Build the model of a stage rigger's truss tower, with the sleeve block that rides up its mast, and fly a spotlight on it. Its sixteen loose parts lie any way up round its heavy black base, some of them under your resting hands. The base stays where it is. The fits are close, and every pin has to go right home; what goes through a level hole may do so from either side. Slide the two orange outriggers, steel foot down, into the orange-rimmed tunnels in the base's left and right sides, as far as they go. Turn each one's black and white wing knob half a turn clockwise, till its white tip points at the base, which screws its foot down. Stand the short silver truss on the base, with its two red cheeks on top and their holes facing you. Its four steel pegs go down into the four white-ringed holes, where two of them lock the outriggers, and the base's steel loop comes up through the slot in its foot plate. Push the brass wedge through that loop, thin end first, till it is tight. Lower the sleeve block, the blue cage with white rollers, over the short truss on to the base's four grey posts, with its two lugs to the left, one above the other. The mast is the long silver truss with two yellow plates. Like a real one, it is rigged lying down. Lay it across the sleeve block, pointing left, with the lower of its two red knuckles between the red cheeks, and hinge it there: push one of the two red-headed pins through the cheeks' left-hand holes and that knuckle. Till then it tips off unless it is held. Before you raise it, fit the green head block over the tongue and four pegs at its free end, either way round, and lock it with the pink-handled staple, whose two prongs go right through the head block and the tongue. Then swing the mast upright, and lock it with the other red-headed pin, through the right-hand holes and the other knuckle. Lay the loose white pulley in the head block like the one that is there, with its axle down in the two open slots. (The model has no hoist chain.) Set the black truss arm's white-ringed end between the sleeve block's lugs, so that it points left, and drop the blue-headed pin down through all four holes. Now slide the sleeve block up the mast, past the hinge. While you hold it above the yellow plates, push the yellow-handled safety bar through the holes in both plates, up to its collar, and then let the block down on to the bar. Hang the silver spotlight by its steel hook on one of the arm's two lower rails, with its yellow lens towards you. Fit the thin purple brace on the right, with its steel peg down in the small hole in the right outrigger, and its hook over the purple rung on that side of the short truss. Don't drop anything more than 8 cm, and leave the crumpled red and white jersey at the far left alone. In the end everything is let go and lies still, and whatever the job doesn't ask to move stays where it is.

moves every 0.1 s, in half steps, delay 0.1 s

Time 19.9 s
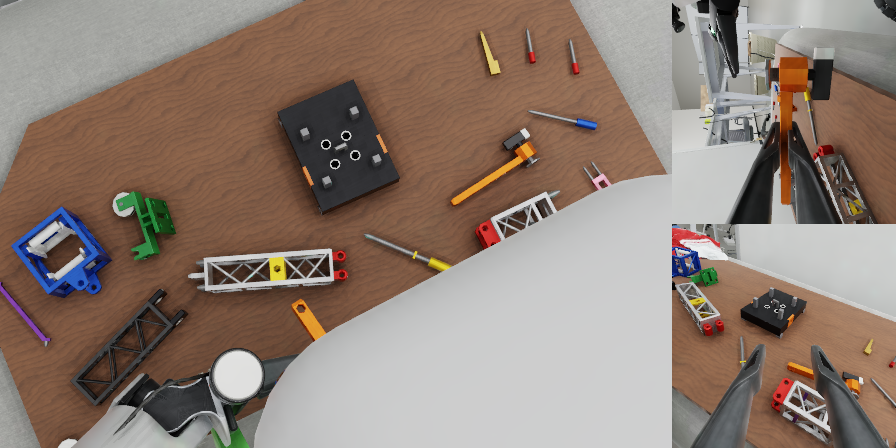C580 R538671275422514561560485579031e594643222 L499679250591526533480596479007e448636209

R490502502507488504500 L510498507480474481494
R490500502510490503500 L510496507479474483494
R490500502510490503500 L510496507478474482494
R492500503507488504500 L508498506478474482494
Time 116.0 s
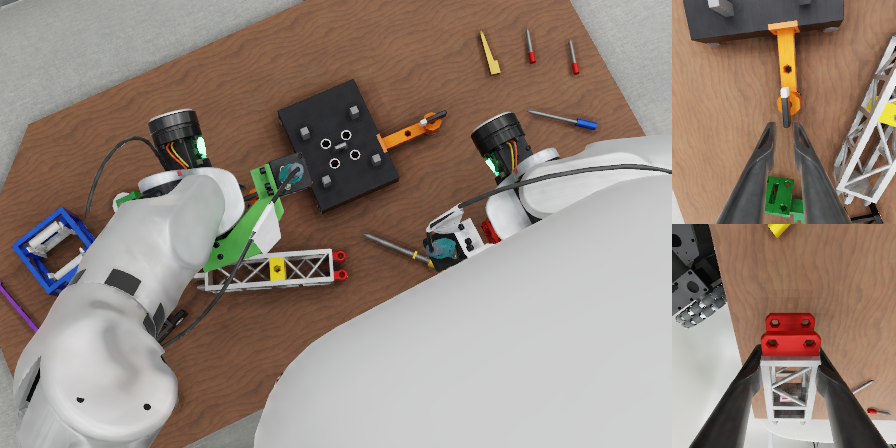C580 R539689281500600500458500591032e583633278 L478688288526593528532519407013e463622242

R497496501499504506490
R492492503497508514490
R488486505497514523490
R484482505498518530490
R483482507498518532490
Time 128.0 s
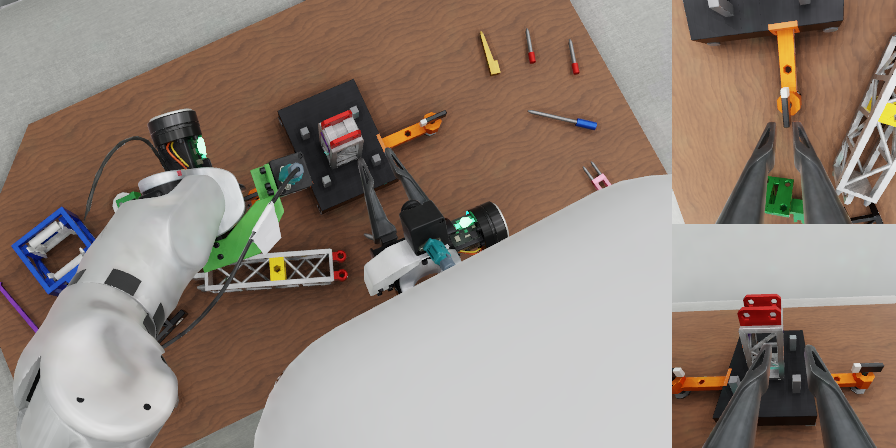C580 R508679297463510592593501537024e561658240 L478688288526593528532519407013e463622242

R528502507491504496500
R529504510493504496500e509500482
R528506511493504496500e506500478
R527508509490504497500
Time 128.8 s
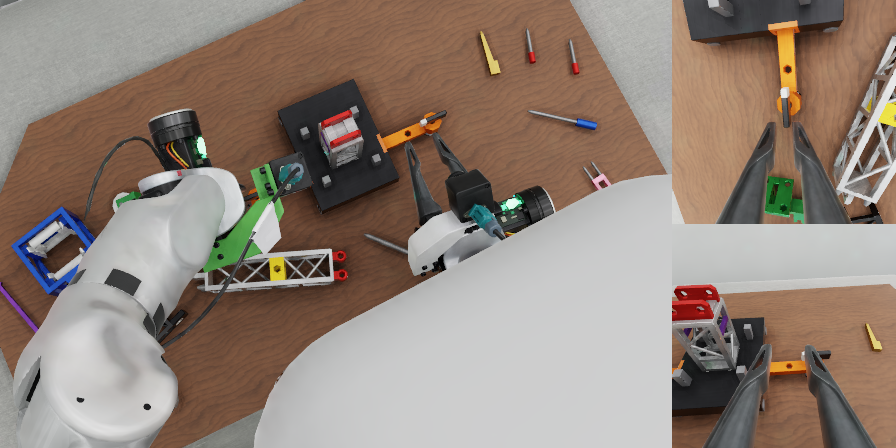C580 R519680301468522592595501533024e567658238 L478688288526593528532519407013e463622242

R516506508495502497500e498500490
R521510512495502497500e497500492
R522512513493504496500
R524512514493504496500
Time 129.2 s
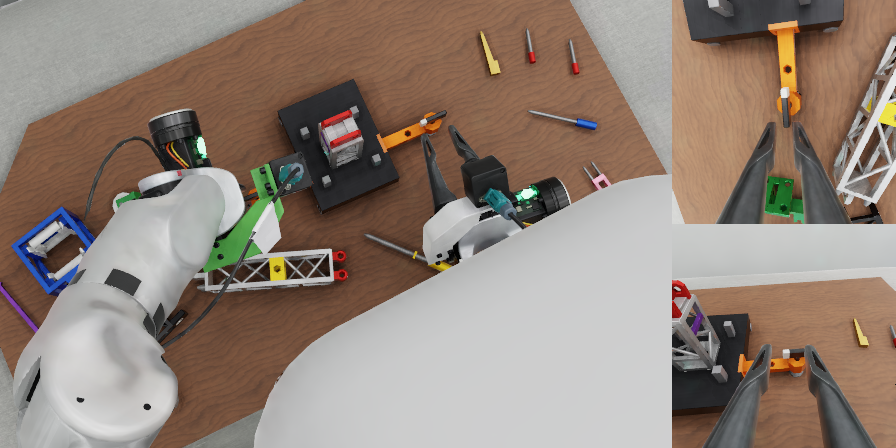C580 R523681303470526592595500531024e568658237 L478688288526593528532519407013e463622242

R523510516493504496500
R523510516493502496500
R523510516493502496500
R515506510
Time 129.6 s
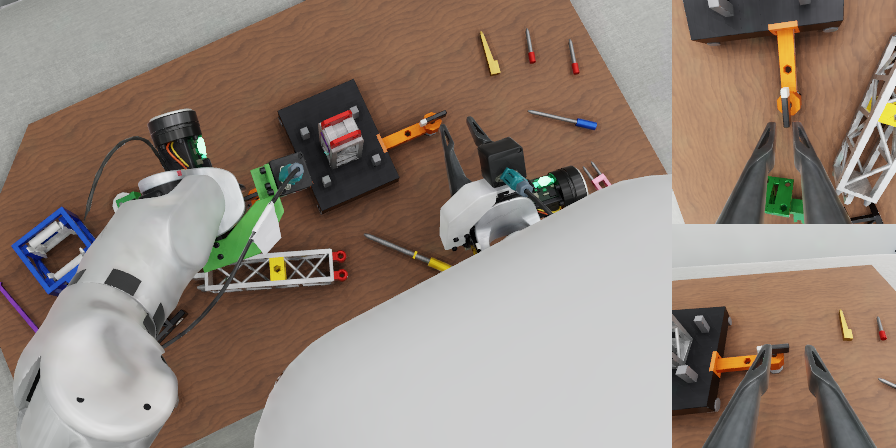C580 R528684306473532591596500529024e569658239 L478688288526593528532519407013e463622242

R513506511496502498500
R517512515495502497500
R520514519495502497500
R518514518495502497500
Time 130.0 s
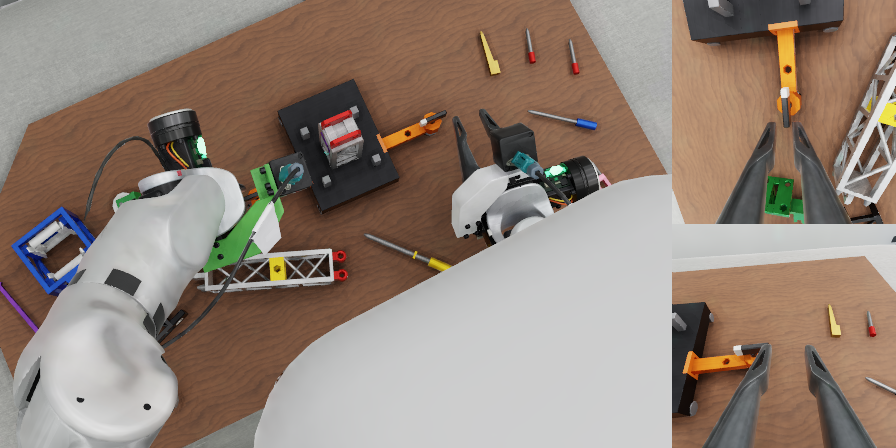C580 R531686309474536590596500527024e570657241 L478688288526593528532519407013e463622242

R518514518494504495500
R519514516493504496500
R519512516495502497500
R513508511
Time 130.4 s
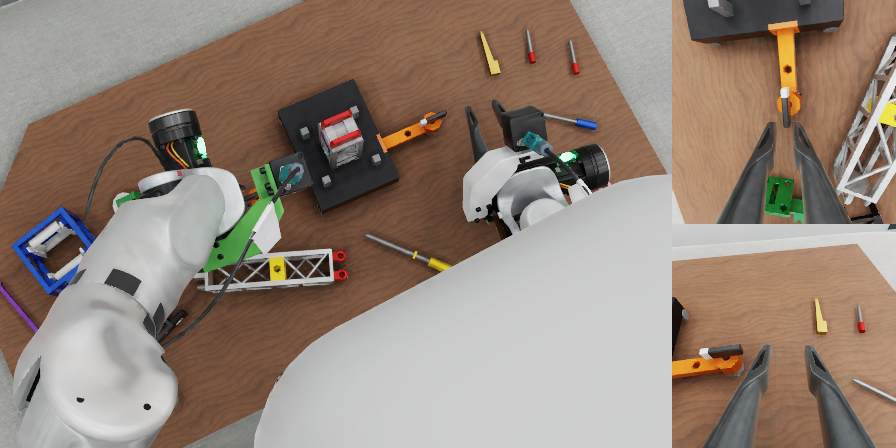C580 R535689312477540589597499525024e571657243 L478688288526593528532519407013e463622242

R508510511496502498500
R510512512
R510510512496502498500
R508510511
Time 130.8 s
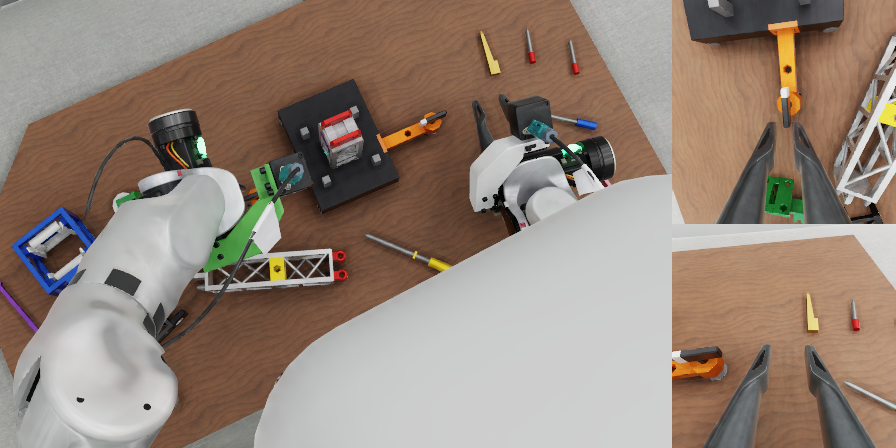C580 R537691314479543588597498524024e570657245 L478688288526593528532519407013e463622242

R506510510496502498500
R507508508
R507506508496502498500
R505506507
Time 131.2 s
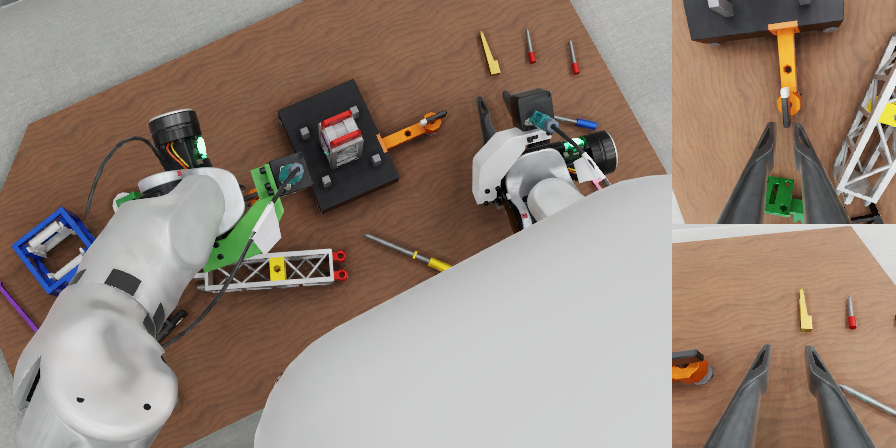C580 R538693316480545587597498523024e570657247 L478688288526593528532519407013e463622242

R505506507
R505504507498500499500
R504504506
R505504504
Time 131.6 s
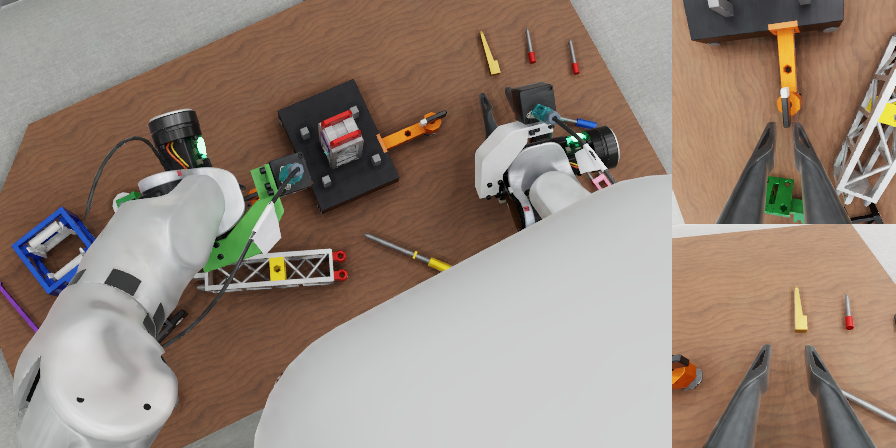C580 R539694317481547586597498523024e569657248 L478688288526593528532519407013e463622242

R505504504499502497500
R505504504
R503504504
R503502504
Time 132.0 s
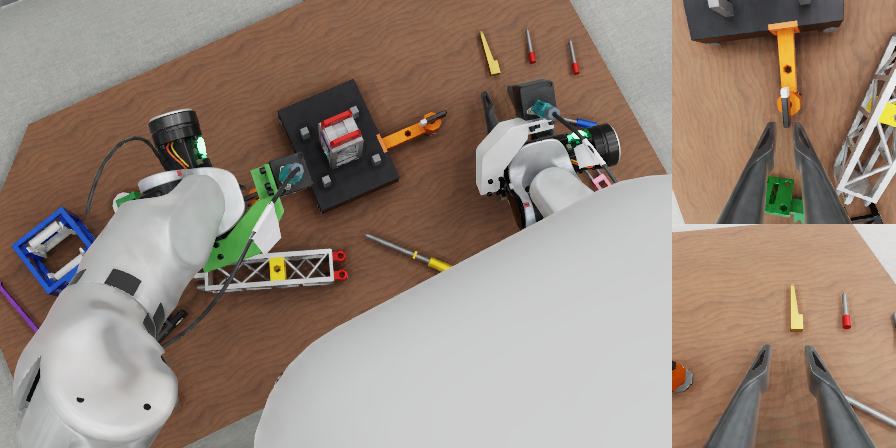C580 R540695318482548586597497522024e569657249 L478688288526593528532519407013e463622242

R502502505498500499500
R504504506
R505504504
R505502504498500499500
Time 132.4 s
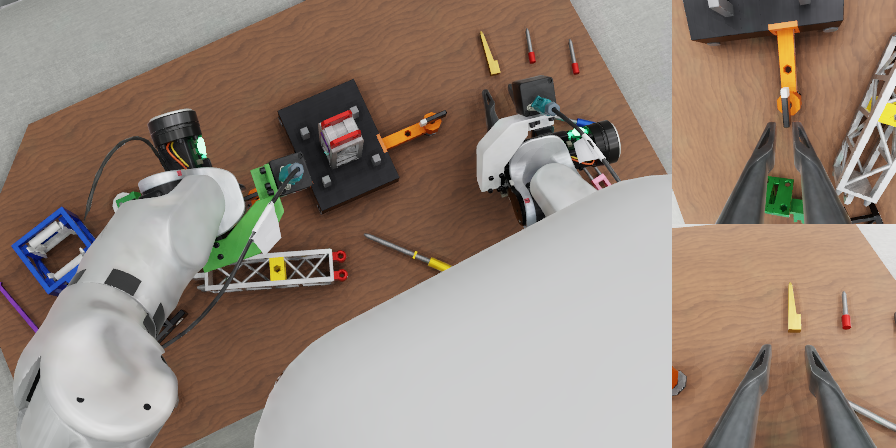C580 R540696319482549585597497522024e569657250 L478688288526593528532519407013e463622242

R505502504
R503504504
hold
hold
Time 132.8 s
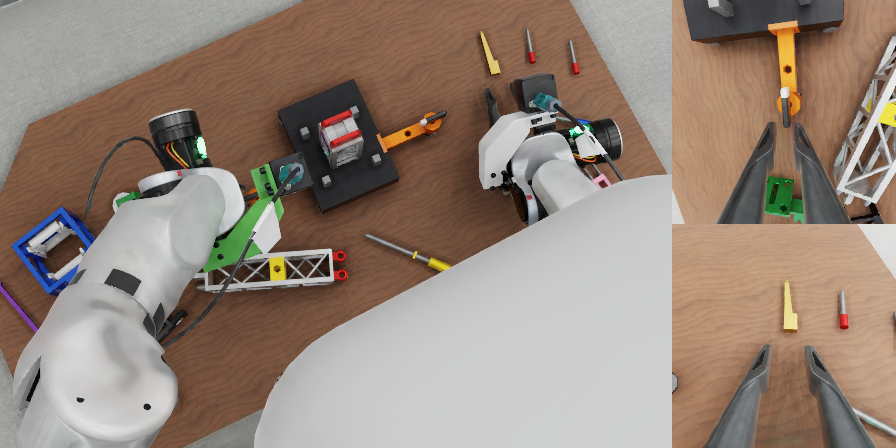C580 R541697319482550585597497522024e569656251 L478688288526593528532519407013e463622242

hold
hold
R499504511
R497510521501500503500
R496510522
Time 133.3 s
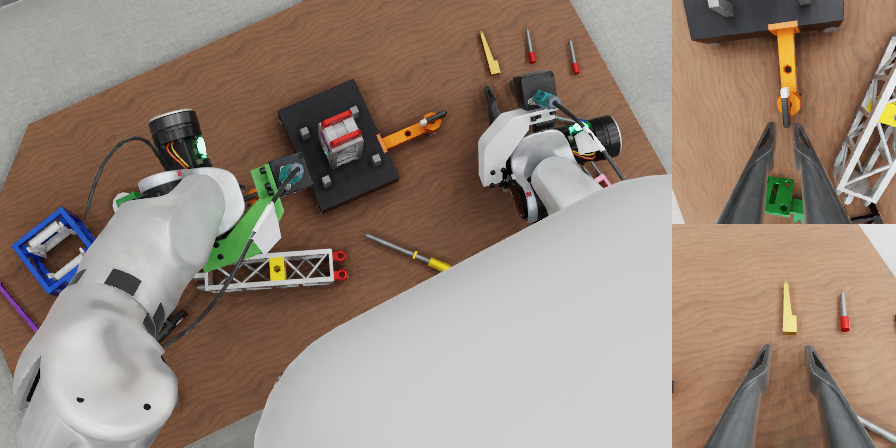C580 R540697321482549585597497522024e568656252 L478688288526593528532519407013e463622242

R494510522
R495510520
R497506516
R497504512
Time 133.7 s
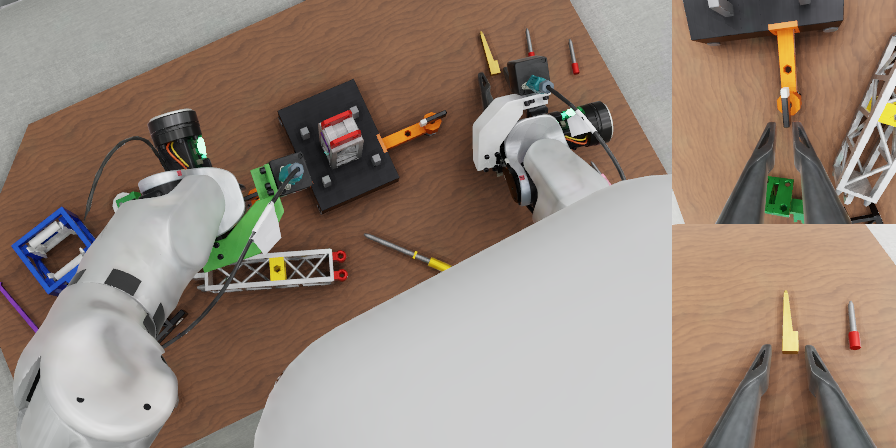C580 R540700325482549585597498522024e564655257 L478688288526593528532519407013e463622242

R497504510
R500502504
R499500502
R500502500500500500476
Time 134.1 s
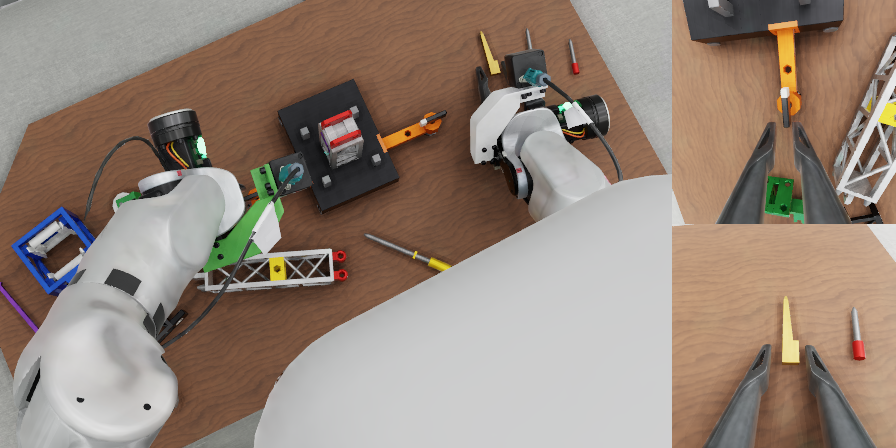C580 R539700327482549585597498522024e562654259 L478688288526593528532519407013e463622242

R500502500500500500476
R500500500500500500489
R500500500500500500491
R501502498498500499491
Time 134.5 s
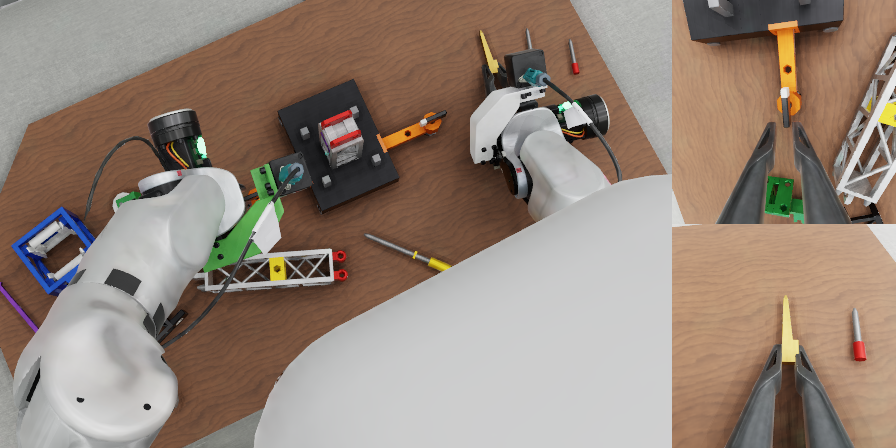C580 R539700327482549585597498522010e562654259 L478688288526593528532519407013e463622242

R501502498498500499491
R503492499
R502484501
R502478501
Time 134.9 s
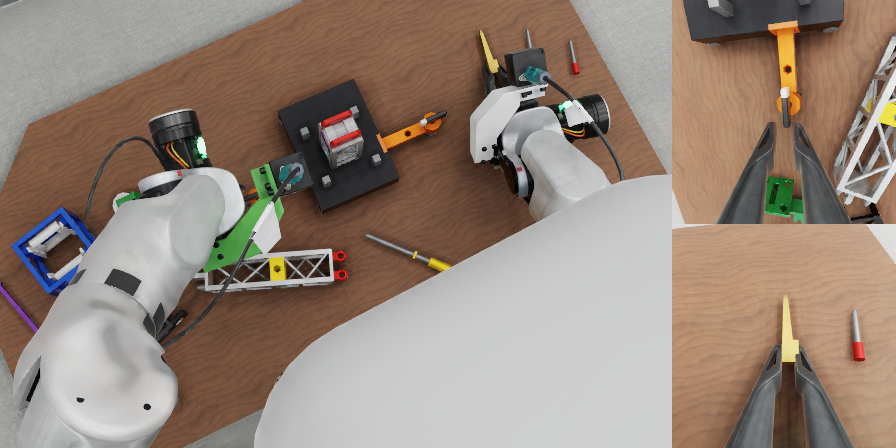C580 R539699327482549585597498522010e563654259 L478688288526593528532519407013e463622242

R500474500
R503472499
R503472499
R503478499
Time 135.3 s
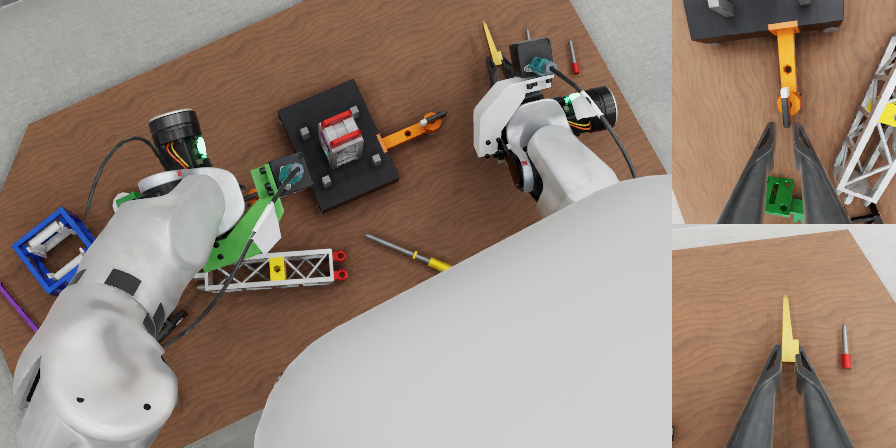C580 R539693327481549585597498522010e566655256 L478688288526593528532519407013e463622242

R503490499
hold
hold
hold
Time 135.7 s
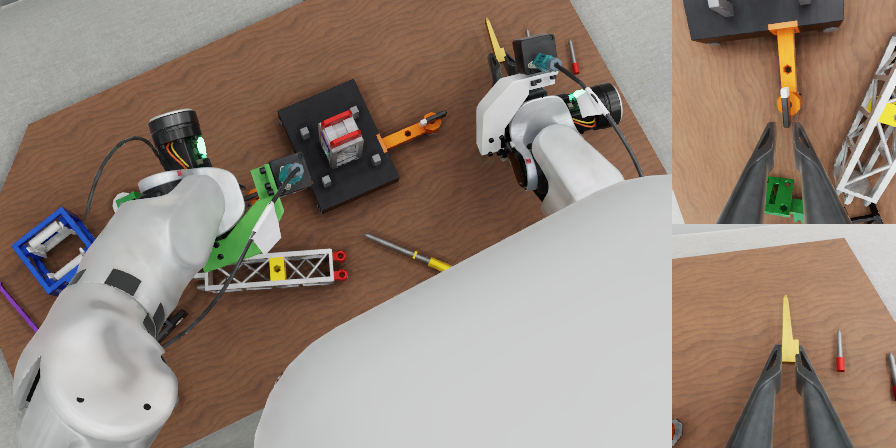C580 R539692326481549585597498522009e568655255 L478688288526593528532519407013e463622242

R497494492499496502491 L502496496506504501506
R491488482496492503491 L505490494513510500506
R489488477496490503491 L507486490518514500500
R487488476496490503491 L509486487520516501500
R489492477496492503491 L508488488518514500500
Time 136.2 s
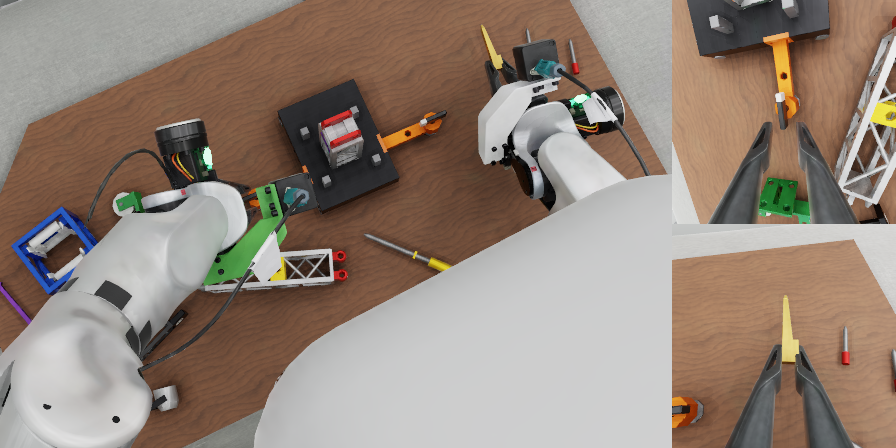C580 R538689323476550583596500527009e570656253 L480686287528589535525529408018e459620240

R489492477496492505491 L507490490516512499500
R488492474496492505491 L507492490513510500500
R488492474496492503491 L507492490513510502500
R488492474496490503491 L509492491513510500500
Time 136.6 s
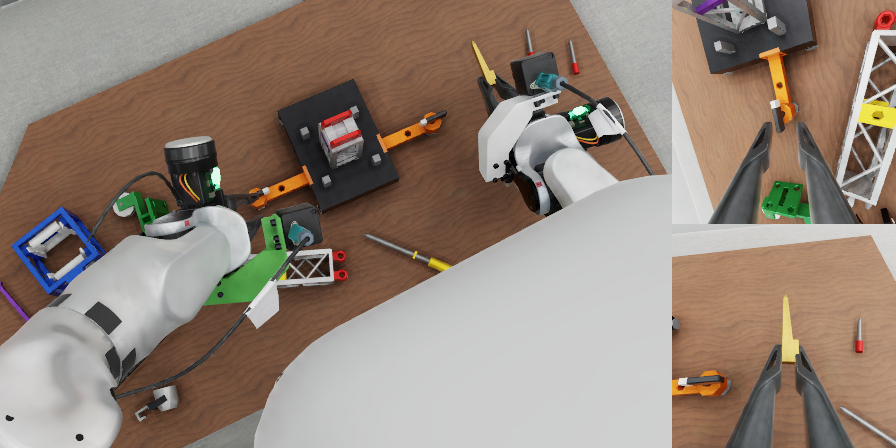C580 R535687318470552580594503533009e573656250 L482684285531585543517539410018e456618238

R493494479496492503491 L506494492509508500500
R491496478496494503491 L506496492509508500500
R488496474496494503491 L509496491513508500500
R486494473496492503491 L510496489513510500500
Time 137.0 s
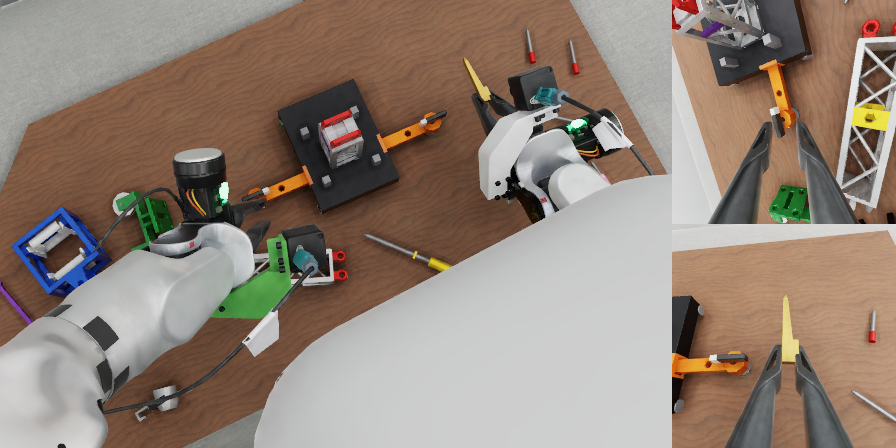C580 R533686313465553577593506537009e575656247 L483682283534581548511547412018e455617237

R486494473496492505491 L510496489511510501500
R491496478498494504491 L509496491509508500500e490508488
R491498478496494503491 L508496493511508501500e489510486
R488496474496492503491 L510500489512508499500
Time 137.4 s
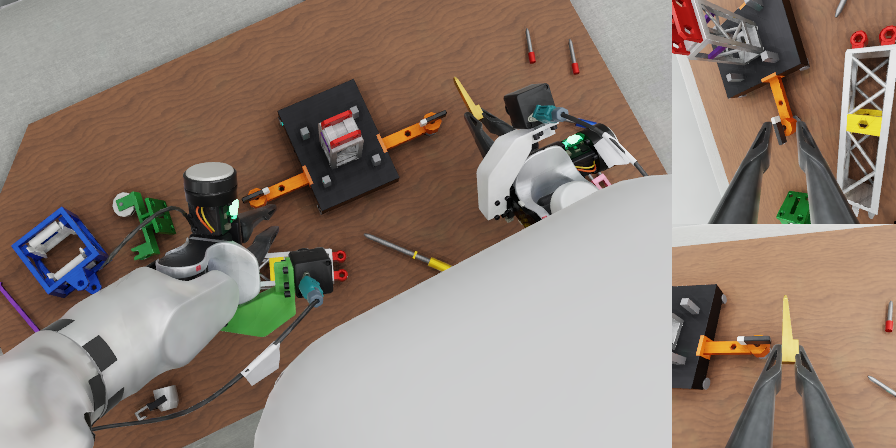C580 R531685309461554575591509541009e576656244 L486681281538577552504554416018e453618235

R487496471496492503491 L512498490512508499500
R487496471496492505491 L512498488512510499500
R489496477498494504491 L510498489509508500500
R489498477498494504491 L510500489509508500500
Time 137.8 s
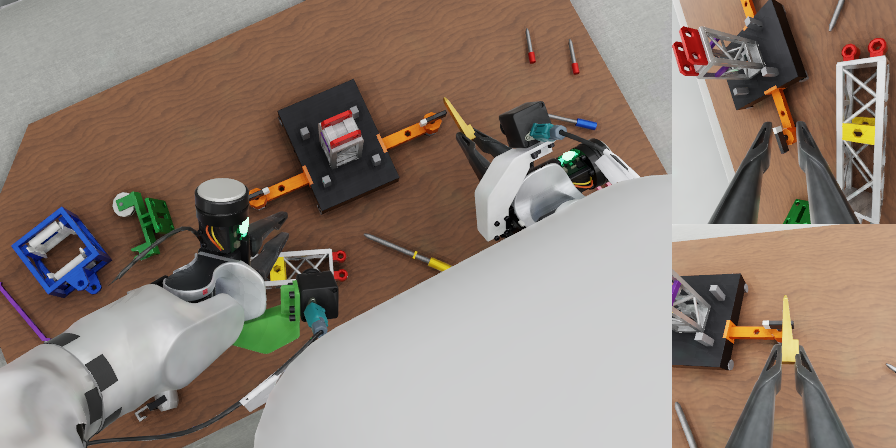C580 R529683303456554571588512546009e578656241 L488681279541572556499562421018e452619234

R488498474496494505491 L512500490512510499500
R486498473496494505491 L513500491512510499500
R485498471496494505491 L513500491512510499500
R487498476496494503491 L512500490511508501500
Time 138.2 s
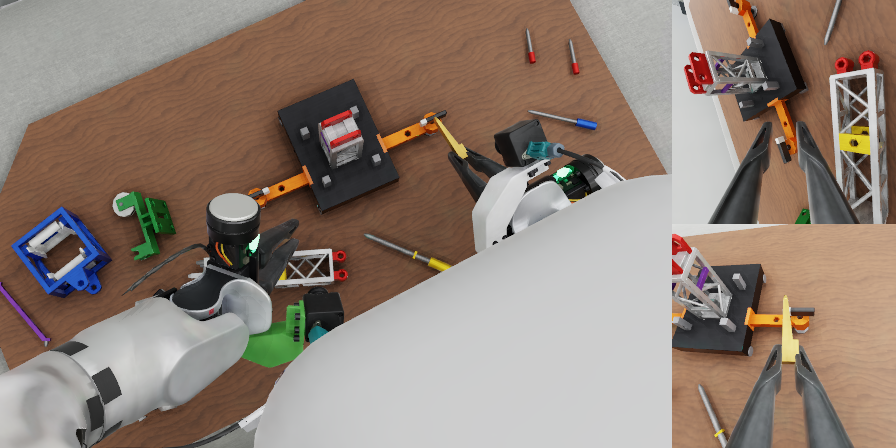C580 R527683298451554568586516549009e579655239 L491680278546567559494568427018e452619233

R487498476496494503491 L512500490511508501500
R486498473497494505491 L513500491512508499500e496514489
R486498473497494505491 L513502491512510499500e495516487
R486498473497494505491 L513502491511510501500
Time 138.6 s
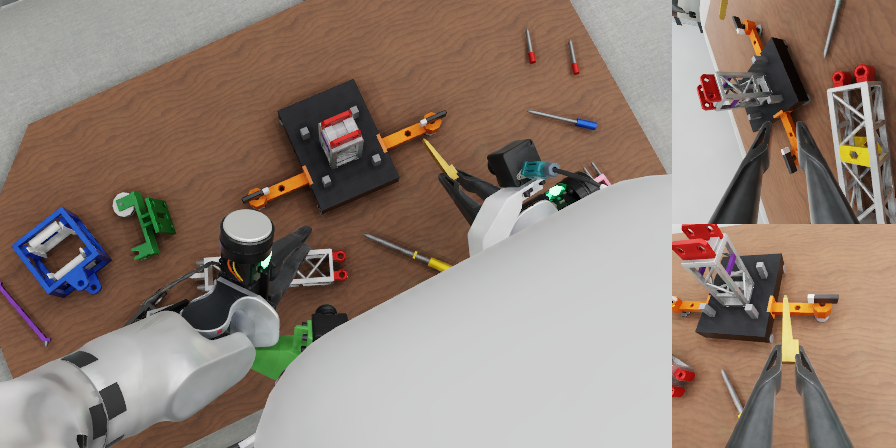C580 R524683293447555565583519552009e579655236 L493680276550562561489574434018e451621232

R487498476498494504491 L512500493509508500500
R486498478496494503491 L514500494510508498500
R484498474496494505491 L514500494512510499500
R485500472496494507491 L515502492511510501500
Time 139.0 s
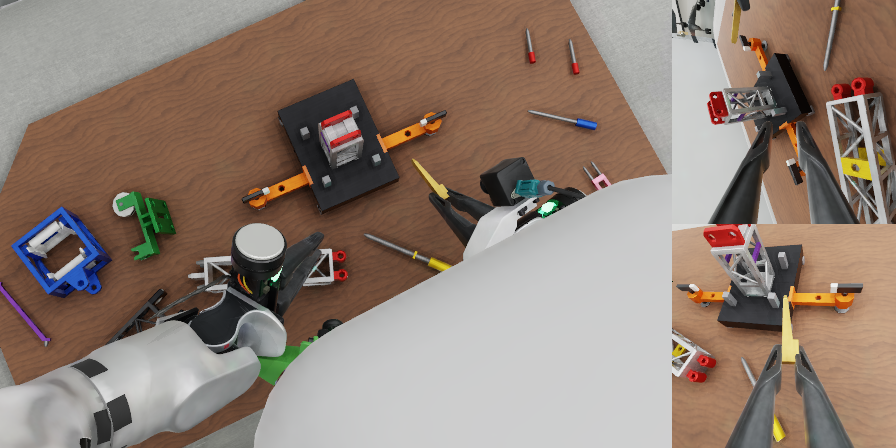C580 R522682288443555562581522554009e579655234 L496680275554556563485579441018e451623231

R484500474496494507491 L514502494513508502500
R486498478496494505491 L513502495512508499500
R486498480497494505491 L513502495510508498500e500516491
R486500480497494505491 L512502495509508500500e500516491
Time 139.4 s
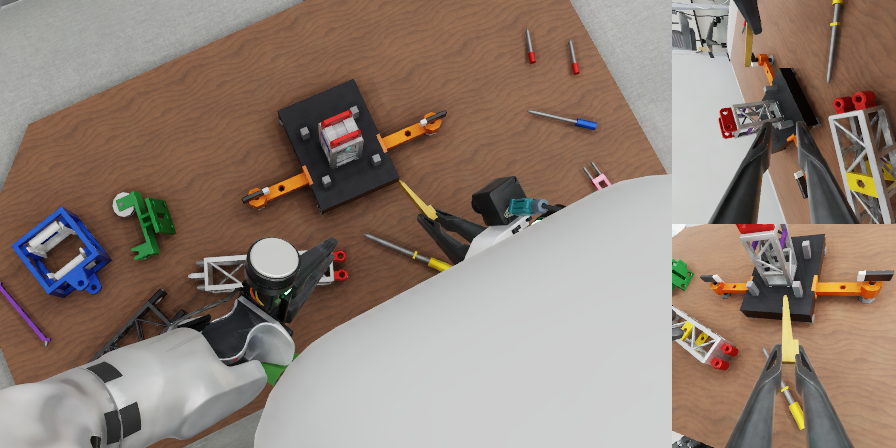C580 R519682284439554558578526557009e579655232 L499680274558551564481584450018e452624232

R485502481496494505491 L509502495509506500500
R486500484496496505491 L509502500509506500500
R487500485497496505491 L510502498507506499500
R489500486497496505491 L508502497506506501500
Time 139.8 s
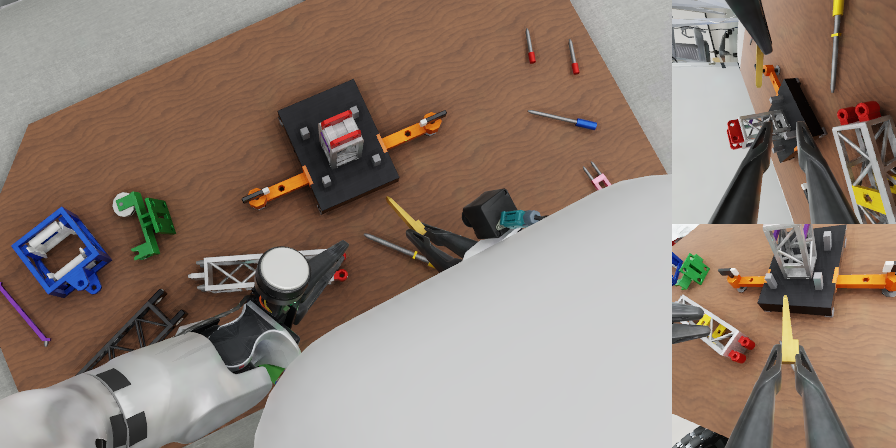C580 R516682280435553555575530559009e579655231 L501680273561547564479587456018e453627231

R490502488 L508502497506506501500
R490502488498496504491 L507502499506504501500
R492500489 L505502498504504500500
R491500491498498504491 L504502500504504500500
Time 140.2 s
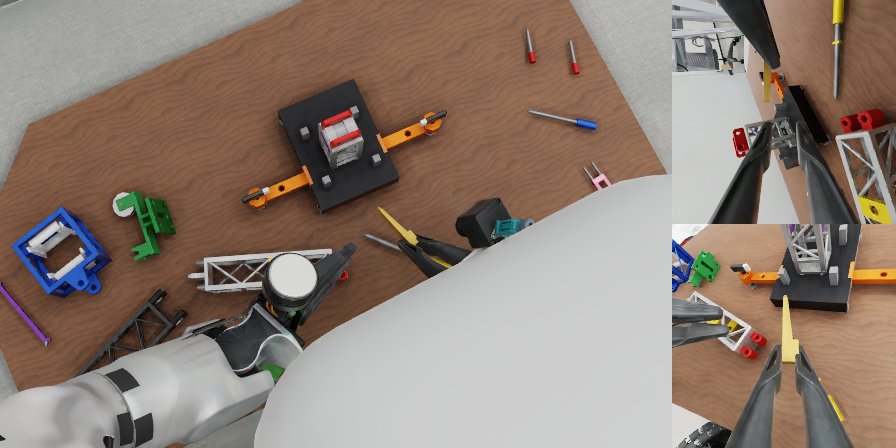C580 R515682278433552553573533560009e578655231 L503680273564544563477589461018e454627231

R493500492 L504502500504504500500
R493500492498498504491 L505502498504504500500
R493500492 L505502498
R492500494497498501491 L504502500503502499500
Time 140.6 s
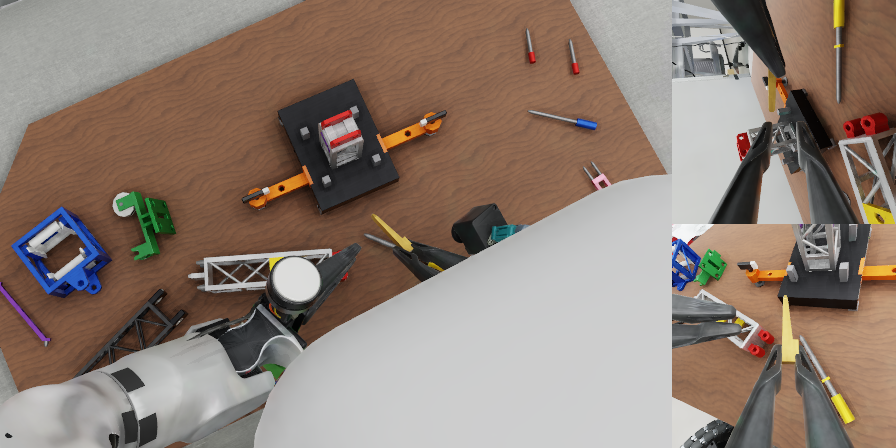C580 R513682277432551552572534561009e578655230 L504680273565542563476590464018e454628231

R494500495499498502491 L504500500504504500500e500510491
R495500496499498502491 L504500500e498510490
R494500495 L500502500502500501500
R494500495498498504491 L502502501503502499500
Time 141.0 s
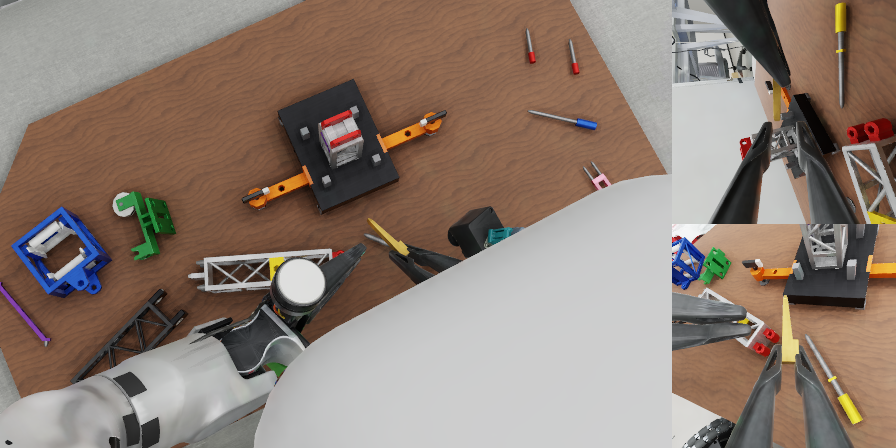C580 R512682276431551551571535561009e578655230 L505680273567541563476591467018e454629230

R494500495 L502502501503502499500
R494500495499498502491 L504500500504502500500
R495500493
R495500496499498502491 L503502499502502501500
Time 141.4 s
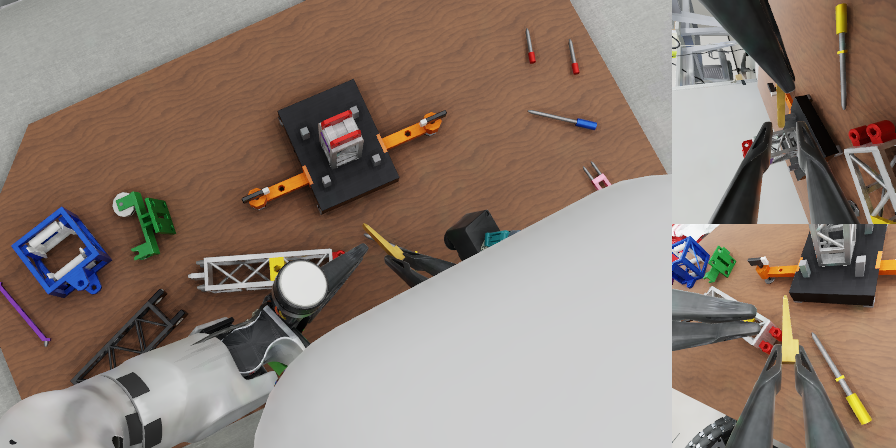C580 R511683275429551549570537562009e577655230 L505680273567539563475592469018e455630230

R494500495 L503502499504504500500
R495500496499498502491 L504500500
R496500498 L503502499
hold
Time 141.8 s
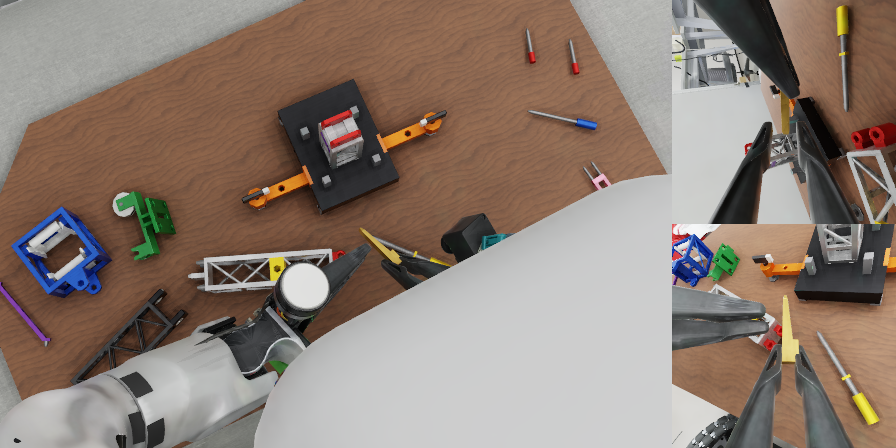C580 R511683274429551548569538562009e577655229 L506680273569538562475593472018e455630231

hold
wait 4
L505502504
L507504508499500497500
L509504509
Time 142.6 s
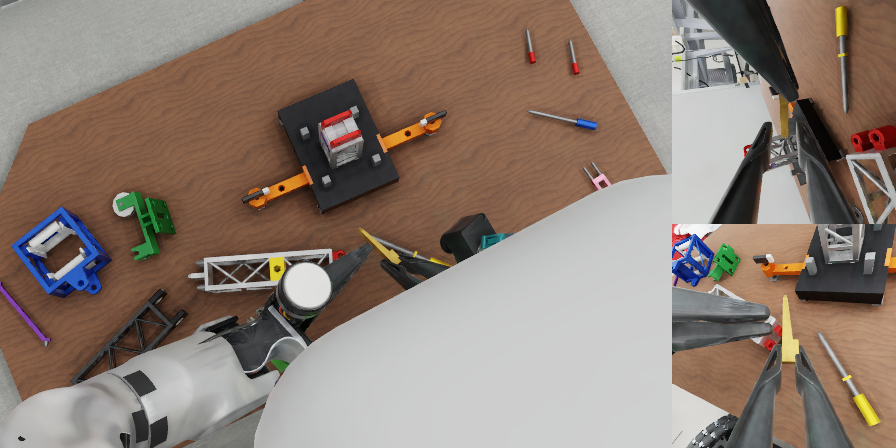C580 R511683274428551548569538562009e577655230 L506681273569538562475593472018e456631231

L510502507
L510502507501498498500
L505502507
L505502504
